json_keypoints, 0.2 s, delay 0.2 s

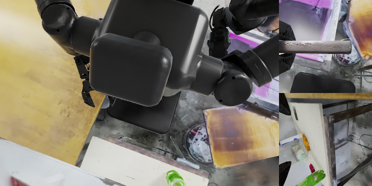R 151 -138 163, 66 47 -58, -32 88 35, 94. L -274 301 165, 7 38 -92, 17 -92 -37, 22. Camera 192 50 990, -20 -7 -98, -33 95 0
{"right": {"points": [72.0, -194.1, 232.9, 169.6, -188.0, 142.9, 133.3, -87.2, 183.0]}, "left": {"points": [-281.8, 254.9, 275.7, -270.2, 281.4, 157.4, -277.2, 319.8, 172.7]}}

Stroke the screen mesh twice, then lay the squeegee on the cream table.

{"right": {"points": [72.1, -194.0, 233.0, 169.6, -188.1, 142.8, 133.2, -87.1, 182.9]}, "left": {"points": [-229.0, 254.3, 287.3, -210.1, 276.7, 170.5, -216.0, 295.3, 174.9]}}
